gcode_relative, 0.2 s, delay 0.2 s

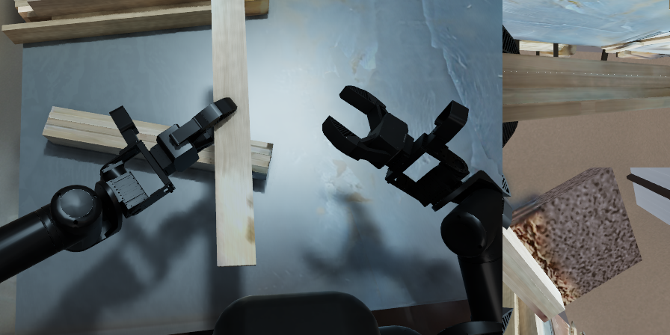R 442 -136 298, 64 75 16, 71 -50 -49, 94. L 466 24 240, 50 -86 0, 0 0 100, 54. Camera 145 28 1012, 26 -3 -96, -12 -99 0

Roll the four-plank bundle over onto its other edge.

T1 G91 G1 X0.3 Y15.9 Z-0.1 A7.2 B7.6 C2.0 S94.4
T2 G91 G1 X0.0 Y0.0 Z0.0 A0.0 B0.0 C0.0 S12.7
